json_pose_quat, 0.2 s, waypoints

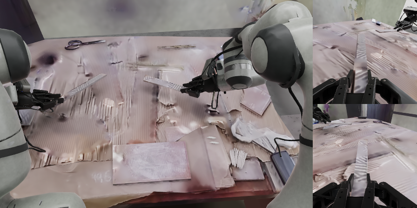R 627 -124 99, 36 78 -51, 91 -41 0, 33. L 569 437 120, 47 -75 -47, -80 -58 13, 36. Camera -113 46 838, 66 -3 -75, -5 -100 0
{"right": {"position": [0.627, -0.124, 0.099], "rotation": [0.270, -0.731, -0.469, -0.416], "gripper": 0.033}, "left": {"position": [0.569, 0.437, 0.120], "rotation": [0.283, 0.779, -0.358, 0.430], "gripper": 0.036}}

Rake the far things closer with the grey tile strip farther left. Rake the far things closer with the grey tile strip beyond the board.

{"right": {"position": [0.697, -0.127, 0.119], "rotation": [0.204, -0.817, -0.365, -0.398], "gripper": 0.000}, "left": {"position": [0.650, 0.453, 0.150], "rotation": [0.365, 0.832, -0.119, 0.399], "gripper": 0.000}}
